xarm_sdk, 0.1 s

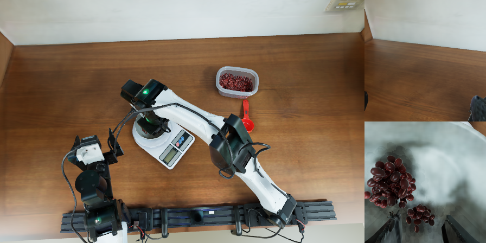R 304 134 73, 4 4 -100, 71 -70 0, 30. L 236 308 186, 96 25 -11, 25 -97 0, 95. Camera -15 51 864, 39 -1 -92, -4 -100 0
right.set_servo_cartesian([303.9, 133.6, 72.9, 179.8, -3.2, 45.4])
right.set_gripper_position(269)
left.set_servo_cartesian([236.3, 307.8, 185.6, 179.7, -83.5, 14.8])
left.set_gripper_position(850)

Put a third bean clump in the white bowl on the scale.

right.set_servo_cartesian([301.7, 133.5, 60.0, 180.0, -1.6, 45.4])
right.set_gripper_position(273)
left.set_servo_cartesian([236.3, 307.8, 185.5, 180.7, -83.5, 13.9])
